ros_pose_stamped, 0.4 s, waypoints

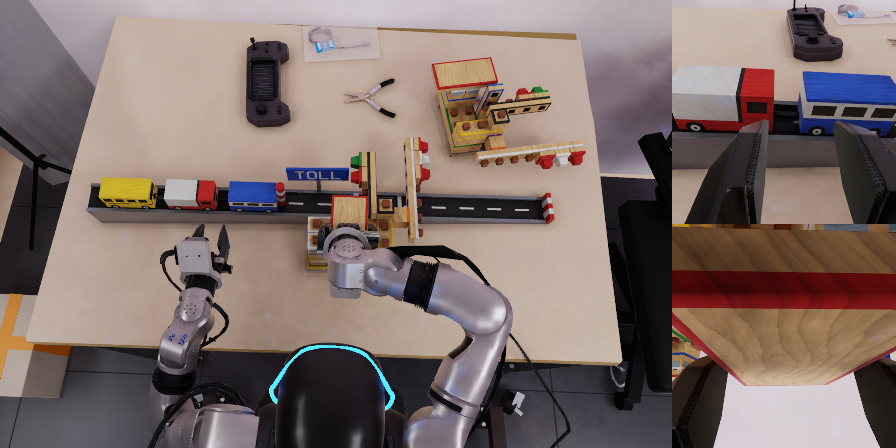R 335 -12 184, 62 -1 -78, -1 100 -2, 63. L 332 234 144, 97 2 -26, 2 -100 0, 35. Camera 49 -6 985, 34 2 -94, 6 -100 0
right_pose: {position: {x: 0.3353, y: -0.0116, z: 0.1842}, orientation: {x: -0.010, y: 0.944, z: -0.008, w: 0.329}}
right_gripper: {position: 0.0632}
left_pose: {position: {x: 0.3317, y: 0.2339, z: 0.1441}, orientation: {x: -0.792, y: -0.009, z: -0.610, w: 0.008}}
left_gripper: {position: 0.0351}

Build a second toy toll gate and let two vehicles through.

right_pose: {position: {x: 0.3444, y: 0.0185, z: 0.1822}, orientation: {x: -0.017, y: 0.939, z: 0.004, w: 0.343}}
right_gripper: {position: 0.0227}
left_pose: {position: {x: 0.3317, y: 0.2339, z: 0.1440}, orientation: {x: -0.793, y: -0.009, z: -0.609, w: 0.009}}
left_gripper: {position: 0.0360}
